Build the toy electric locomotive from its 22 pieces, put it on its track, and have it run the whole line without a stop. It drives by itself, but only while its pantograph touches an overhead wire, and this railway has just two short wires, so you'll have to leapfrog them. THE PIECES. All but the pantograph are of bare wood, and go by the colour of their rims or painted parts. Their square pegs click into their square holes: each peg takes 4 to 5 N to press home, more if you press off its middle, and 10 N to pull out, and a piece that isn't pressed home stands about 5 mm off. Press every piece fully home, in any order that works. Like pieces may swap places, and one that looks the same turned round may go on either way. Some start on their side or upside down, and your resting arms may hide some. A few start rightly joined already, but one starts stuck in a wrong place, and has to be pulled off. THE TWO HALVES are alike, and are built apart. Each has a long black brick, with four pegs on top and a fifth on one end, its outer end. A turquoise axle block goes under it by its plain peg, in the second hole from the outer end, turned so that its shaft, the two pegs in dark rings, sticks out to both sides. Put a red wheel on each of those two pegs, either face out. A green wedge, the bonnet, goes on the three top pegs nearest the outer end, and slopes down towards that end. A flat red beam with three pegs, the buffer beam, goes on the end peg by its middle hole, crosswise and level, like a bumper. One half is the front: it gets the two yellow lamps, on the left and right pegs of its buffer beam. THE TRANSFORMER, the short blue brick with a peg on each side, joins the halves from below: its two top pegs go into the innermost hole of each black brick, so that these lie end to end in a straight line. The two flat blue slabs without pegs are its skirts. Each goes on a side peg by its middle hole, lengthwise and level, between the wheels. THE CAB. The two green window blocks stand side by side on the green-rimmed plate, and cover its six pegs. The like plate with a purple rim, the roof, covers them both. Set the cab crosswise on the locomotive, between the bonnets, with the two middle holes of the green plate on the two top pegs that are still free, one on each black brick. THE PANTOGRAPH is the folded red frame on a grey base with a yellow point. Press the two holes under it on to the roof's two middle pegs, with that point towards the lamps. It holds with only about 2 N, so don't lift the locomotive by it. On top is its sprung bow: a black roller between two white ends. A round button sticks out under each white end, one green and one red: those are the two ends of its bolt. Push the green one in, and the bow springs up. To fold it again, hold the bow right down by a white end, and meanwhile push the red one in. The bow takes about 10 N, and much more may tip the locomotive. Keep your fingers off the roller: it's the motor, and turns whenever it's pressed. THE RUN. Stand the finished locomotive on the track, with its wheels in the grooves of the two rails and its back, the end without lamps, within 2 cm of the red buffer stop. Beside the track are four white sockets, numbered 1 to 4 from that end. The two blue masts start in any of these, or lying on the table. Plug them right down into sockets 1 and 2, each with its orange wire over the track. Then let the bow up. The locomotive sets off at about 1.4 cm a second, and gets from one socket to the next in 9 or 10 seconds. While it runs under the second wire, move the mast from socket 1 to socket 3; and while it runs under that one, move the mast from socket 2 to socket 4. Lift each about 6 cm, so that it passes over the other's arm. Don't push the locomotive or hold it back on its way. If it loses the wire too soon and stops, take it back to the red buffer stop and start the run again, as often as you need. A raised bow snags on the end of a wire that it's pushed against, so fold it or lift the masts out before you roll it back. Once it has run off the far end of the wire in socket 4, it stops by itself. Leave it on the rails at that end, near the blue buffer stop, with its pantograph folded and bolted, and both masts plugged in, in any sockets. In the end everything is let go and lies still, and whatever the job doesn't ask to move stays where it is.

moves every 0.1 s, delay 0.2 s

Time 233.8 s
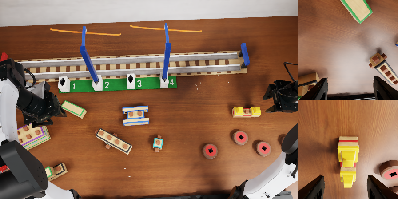C569 R602703326472596502500502400048 L428689312531595495589473537051

L502496500503505501500
L501496500502503501500
L501496500
L501496501
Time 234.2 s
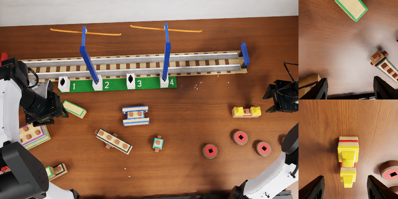C569 R602703326472596502500502400048 L429689312530595495591473531051

L501496501
L501496501
L501496501
L501496501
L501496501
L501496501
L500497501
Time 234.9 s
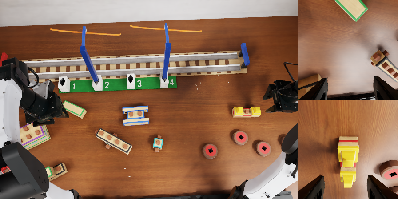C569 R602703326472596502500502400048 L429689312529595495592473530051

hold
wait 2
L506499501502508500500
L513499500504516501500
L518499500505522502500
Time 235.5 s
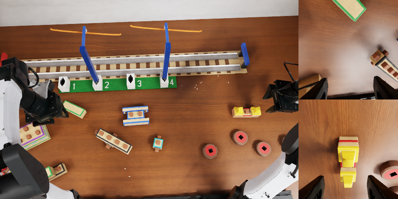C569 R602703326472596502500502400048 L429689312529596495592473528051

L518500498505524502500
L517502496505525502500
L516503495504526502500
L517503495504526502500
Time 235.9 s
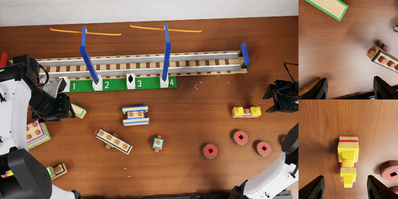C569 R602703326472596502500502400048 L435688312526596495596474506051

L516503496504526502500
L516503495504526502500
L516503495504526502500
L516503494504526502500
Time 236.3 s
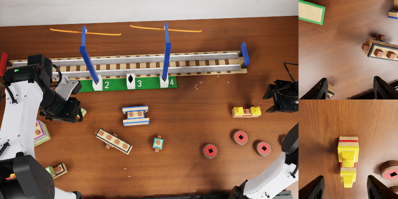C569 R602703326472596502500502400048 L441688311523597493595476478051

L515503494504527502500
L515503493503527502500
L515503493503527502500
L514504493503526502500
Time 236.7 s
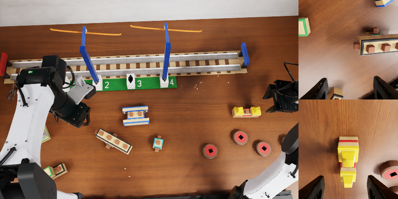C569 R602703326472596502500502400048 L447688309519598492585480452051

L514504493504526501500
L514503493503526501500
L514503492503526502500
L514503492503527502500
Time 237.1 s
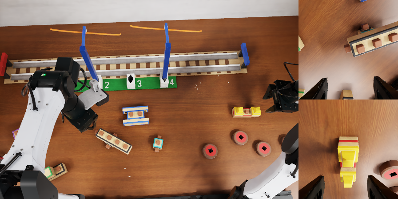C569 R602703326472596502500502400048 L453688307515599492569484429051

L513504492503527502500
L513504492503526502500
L512505491502526502500
L512505491502526502500
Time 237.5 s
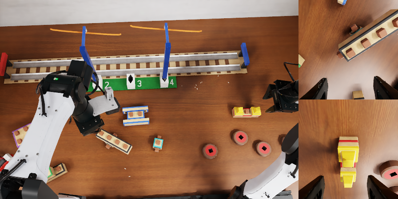C569 R602703326472596502500502400048 L458688305511599493546489412051

L512506491502527502500
L512507491502527502500
L512507490502527502500
L511507490502526502500
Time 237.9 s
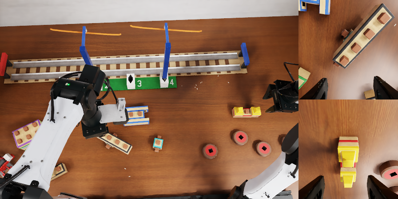C569 R602703326472596502500502400048 L463688302507600494520493402051

L511507490502526502500
L511507490502526502500
L511507490502527502500
L509507490501525502500
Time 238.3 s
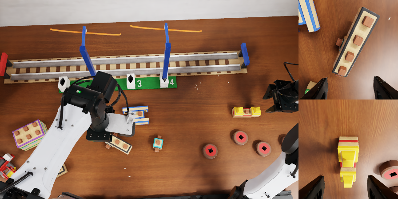C569 R602703326472596502500502400048 L467690300504600496492497400051

L508507490501523502500
L506507492501520502500
L505507492500517502500
L503511495500512502500
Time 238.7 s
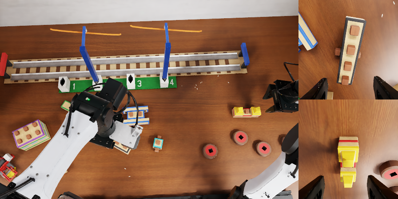C569 R602703326472596502500502400048 L471691297502600498466499406051

L502514496499508501500
L500514496499505501500
L499512496498503501500
L499511497
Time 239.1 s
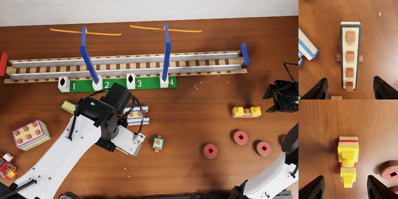C569 R602703326472596502500502400048 L472693296501600500454501411051

L500512498
L499513497
L499513496
L499510496
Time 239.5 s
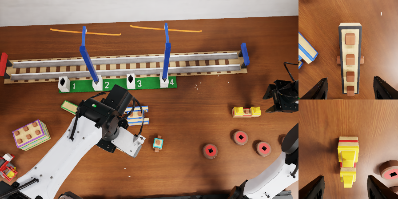C569 R602703326472596502500502400048 L472695296501600500453501412051

L499508497
L499507497
L499507497
L499506497
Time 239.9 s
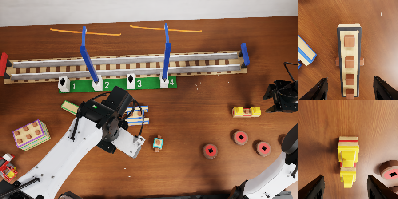C569 R602703326472596502500502400048 L472697296501600500452501412051

L499506498
L499506498
L499506497
L499506498
L499506498
L499506498
L499506498
L499506498
L500509498
L500511499
L500516499
L500519499
L500524498497500502500
L500524498497500502500
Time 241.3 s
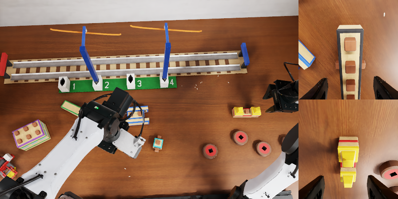C569 R602703326472596502500502400048 L472700296501600500452501412051

L499518498497500502500
L499515497
L500514498
L499515497
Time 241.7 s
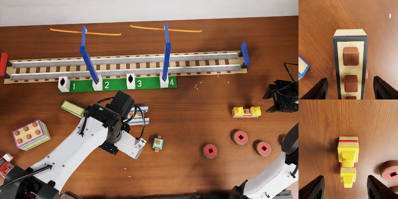C569 R602703326472596502500502400048 L472707296500600499452499412051

L499514496
L499510497
L499509497
L499509498
